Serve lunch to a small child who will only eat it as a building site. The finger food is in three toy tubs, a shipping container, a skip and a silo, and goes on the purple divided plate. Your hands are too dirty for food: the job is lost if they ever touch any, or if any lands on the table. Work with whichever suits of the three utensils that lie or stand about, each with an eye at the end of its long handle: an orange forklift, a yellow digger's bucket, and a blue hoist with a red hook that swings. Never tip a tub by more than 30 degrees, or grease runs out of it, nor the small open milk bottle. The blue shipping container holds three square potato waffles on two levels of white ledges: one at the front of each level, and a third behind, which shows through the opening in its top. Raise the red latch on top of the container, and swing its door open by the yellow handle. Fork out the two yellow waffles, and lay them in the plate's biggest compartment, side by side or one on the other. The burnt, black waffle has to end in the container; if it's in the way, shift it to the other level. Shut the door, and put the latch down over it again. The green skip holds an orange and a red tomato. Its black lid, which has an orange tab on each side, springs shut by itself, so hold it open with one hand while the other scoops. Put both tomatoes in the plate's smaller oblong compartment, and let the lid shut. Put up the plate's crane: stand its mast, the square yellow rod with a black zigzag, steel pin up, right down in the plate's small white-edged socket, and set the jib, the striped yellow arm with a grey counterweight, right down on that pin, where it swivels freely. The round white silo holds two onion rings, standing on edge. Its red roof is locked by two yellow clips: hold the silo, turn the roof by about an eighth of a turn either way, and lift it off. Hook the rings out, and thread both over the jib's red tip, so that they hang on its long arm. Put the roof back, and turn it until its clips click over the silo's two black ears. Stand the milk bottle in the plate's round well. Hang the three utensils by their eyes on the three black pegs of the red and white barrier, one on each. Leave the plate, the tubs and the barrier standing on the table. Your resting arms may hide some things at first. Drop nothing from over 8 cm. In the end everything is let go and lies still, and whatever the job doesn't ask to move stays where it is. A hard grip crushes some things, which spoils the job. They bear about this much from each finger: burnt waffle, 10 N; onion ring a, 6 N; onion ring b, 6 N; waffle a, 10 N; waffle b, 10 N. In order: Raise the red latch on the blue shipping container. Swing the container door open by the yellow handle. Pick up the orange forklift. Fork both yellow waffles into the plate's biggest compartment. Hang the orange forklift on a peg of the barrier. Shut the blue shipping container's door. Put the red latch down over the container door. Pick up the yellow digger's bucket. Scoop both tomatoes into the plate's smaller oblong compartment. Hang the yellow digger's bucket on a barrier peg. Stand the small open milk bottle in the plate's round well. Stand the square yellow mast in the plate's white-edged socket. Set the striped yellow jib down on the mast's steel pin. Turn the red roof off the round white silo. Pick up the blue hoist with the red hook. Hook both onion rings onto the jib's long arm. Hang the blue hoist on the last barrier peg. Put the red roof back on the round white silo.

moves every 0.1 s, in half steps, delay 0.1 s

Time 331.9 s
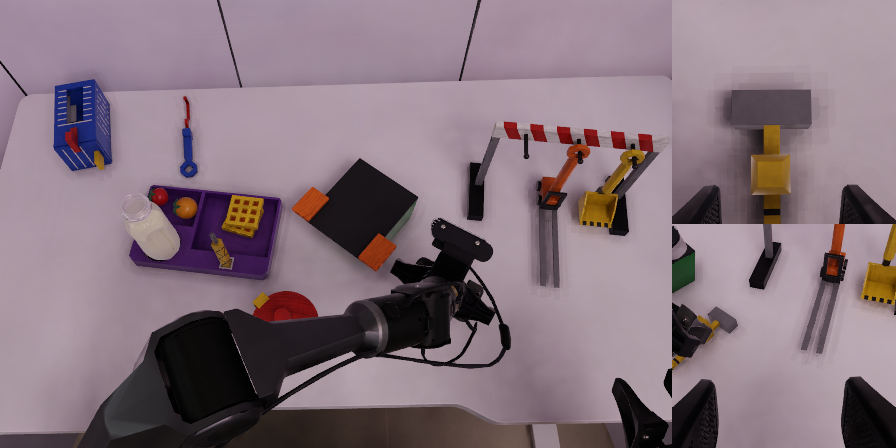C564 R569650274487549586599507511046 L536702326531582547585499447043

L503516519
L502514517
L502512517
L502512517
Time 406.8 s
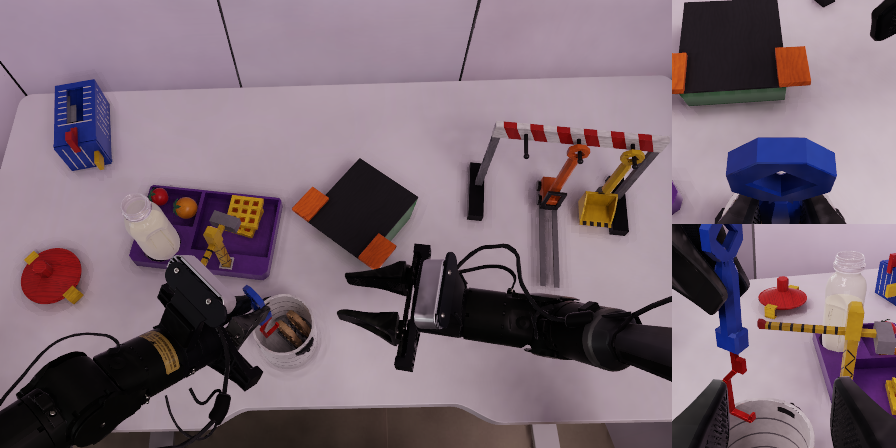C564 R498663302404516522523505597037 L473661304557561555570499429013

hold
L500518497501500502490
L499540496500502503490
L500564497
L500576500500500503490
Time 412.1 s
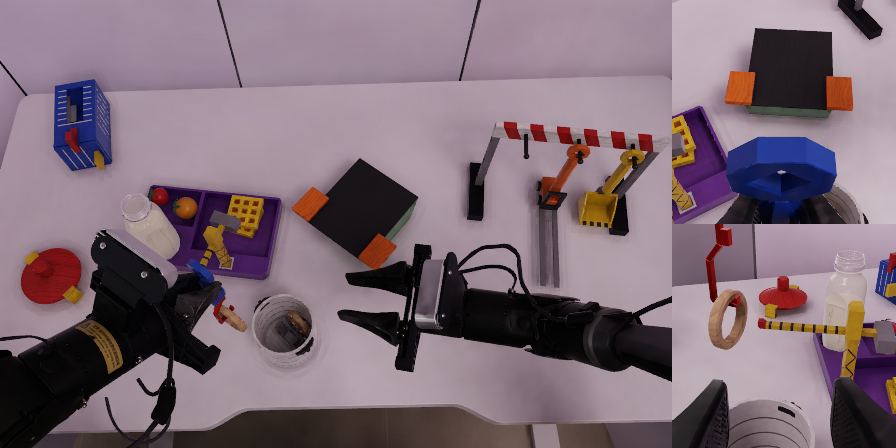C564 R498663302404516522523505597037 L459641304545561565583500444013

L428528491497474503490
L427544490497474503490
L437552492495478504490
L450552491497482503490
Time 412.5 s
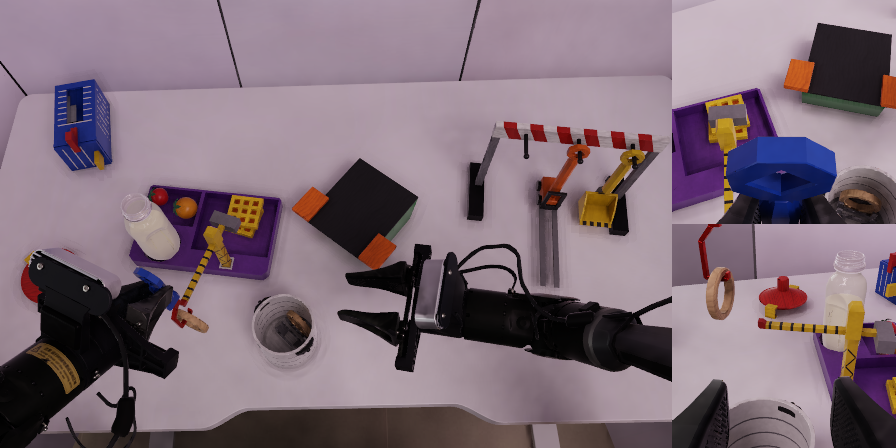C564 R498663302404516522523505597037 L446644302534560572590500457013

L462548493497486503490
L470544497498490501490
L476536500500492500490
L484526500
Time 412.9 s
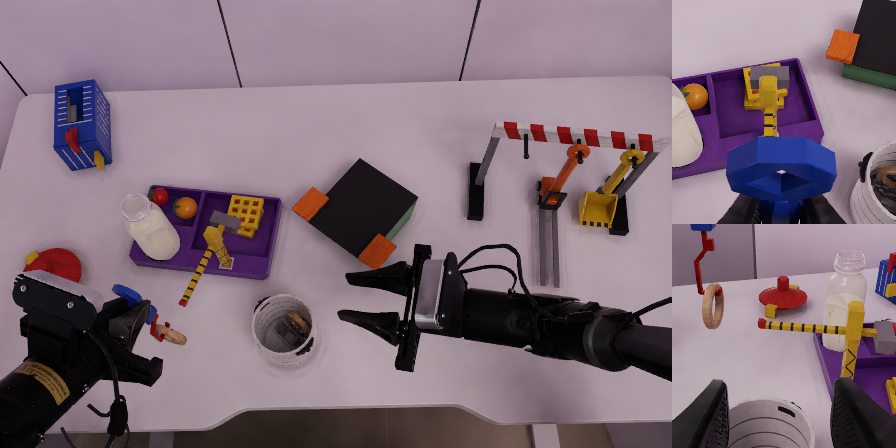C564 R498663302404516522523505597037 L440651301527562574594501465013

L497518508
L505512514
L506508519502500499490
L506512522
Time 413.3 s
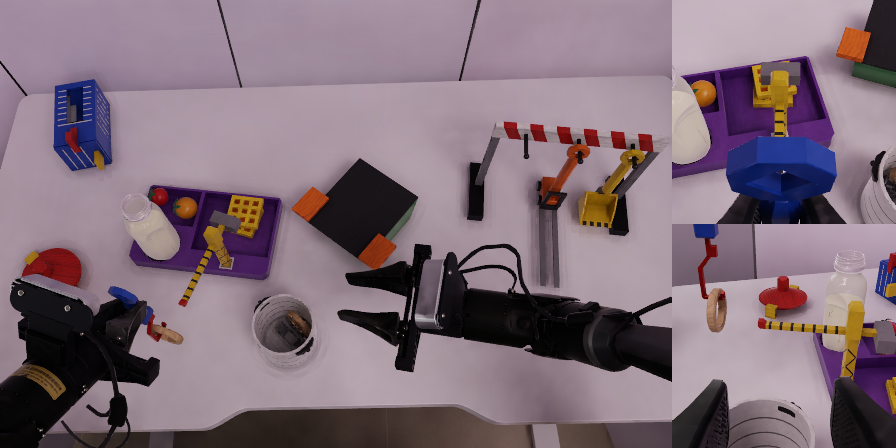C564 R498663302404516522523505597037 L439651302528561575594501465013

L504514520
L503514519497496500490
L502514514
L501512510
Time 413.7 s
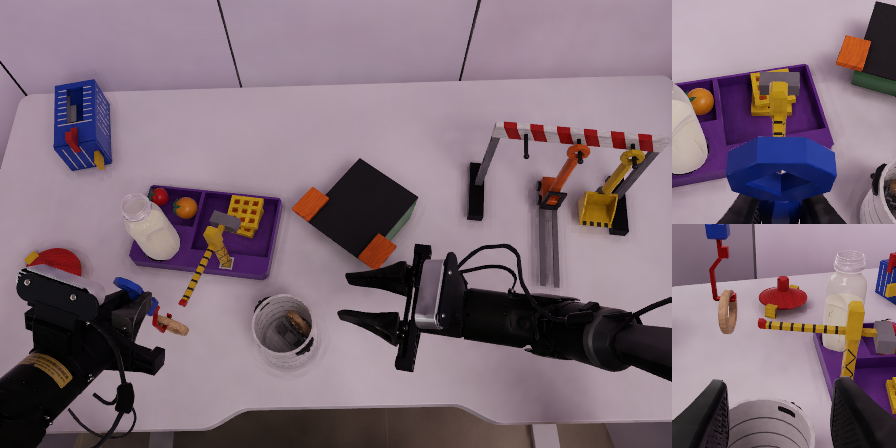C564 R498663302404516522523505597037 L440652305527561575594500466013

L500510506
L501510504
L501510504
L501510504
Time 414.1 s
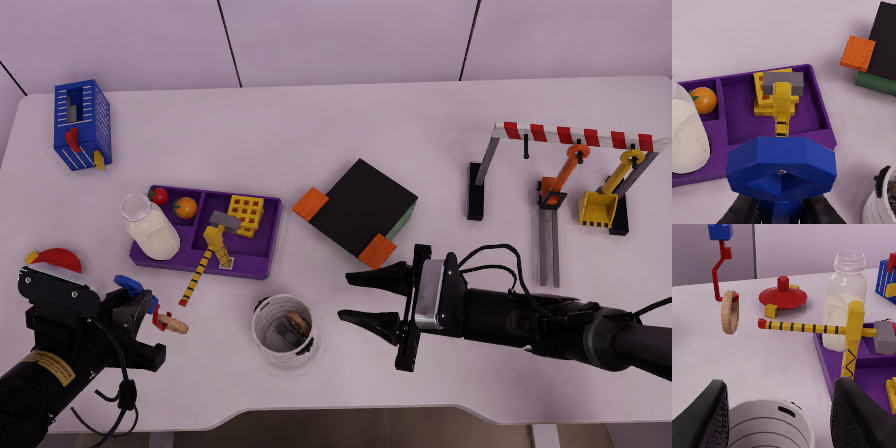C564 R498663302404516522523505597037 L440652305527561575594500466013

L501510504
L501510504
L501510504
L501510502
L500508500
L500504500
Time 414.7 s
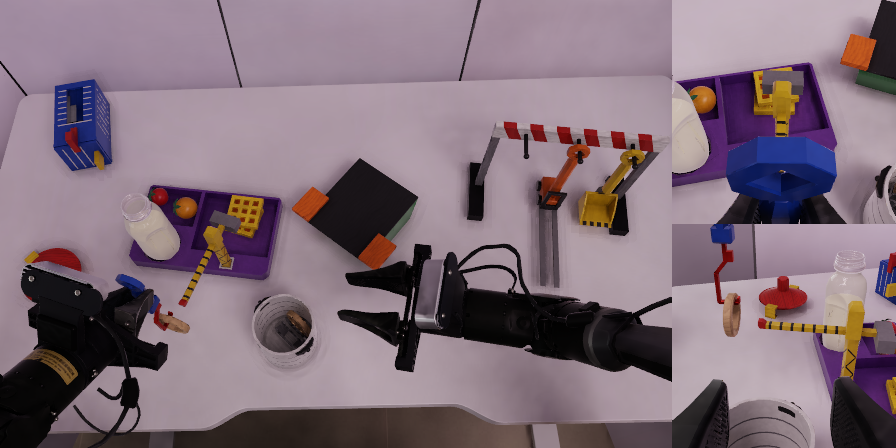C564 R498663302404516522523505597037 L440653305527561574594500466013

hold
hold
L505502514
L511504528500502500490
L517502538
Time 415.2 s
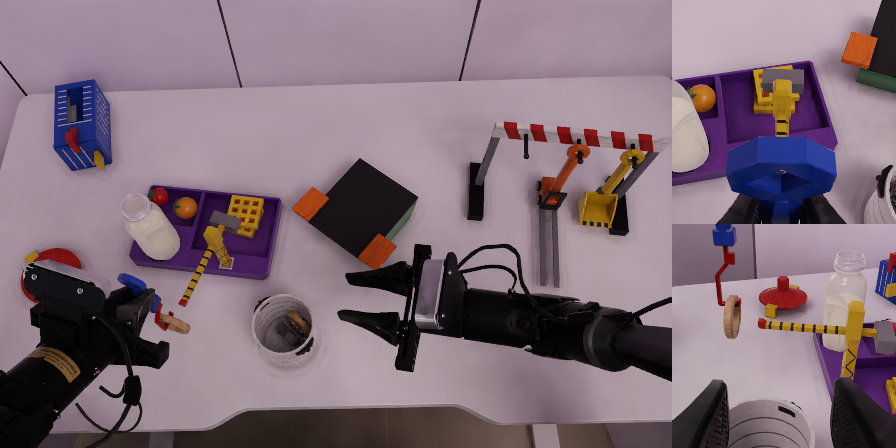C564 R498663302404516522523505597037 L441654307527562574594500466013

L518498542500504500490
L518494545
L521490548
L522488550506502498490
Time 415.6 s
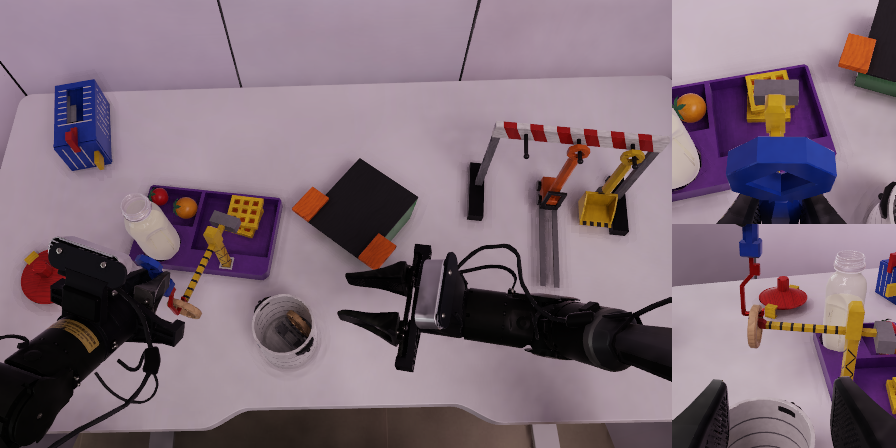C564 R498663302404516522523505597037 L444656315528564572593500464013

L521488551506502498490
L522488550
L521486545
L516486534
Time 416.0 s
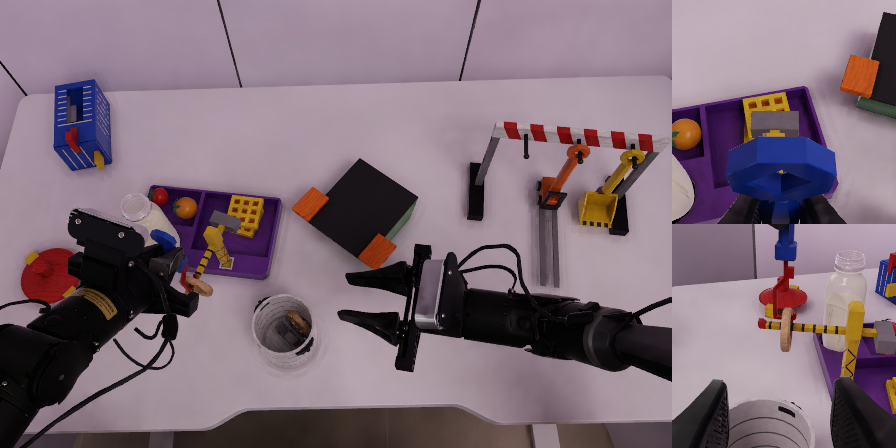C564 R498663302404516522523505597037 L447656321528563572593500463013

L514488528
L514492525503502497490
L514490522
L511488519
